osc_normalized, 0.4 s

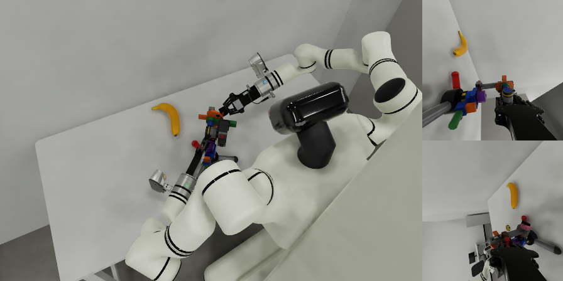R 383 -16 220, 13 90 -42, -22 -39 -90, 14. L 307 95 207, 60 -80 9, -13 1 99, 44. Camera -176 348 1035, 48 -27 -83, -49 -87 0

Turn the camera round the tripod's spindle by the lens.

[0.000, 0.000, 0.000, 0.000, 0.000, 0.000, 1.00, 0.049, -0.056, 0.000, -0.030, 0.042, -0.008, -0.47]
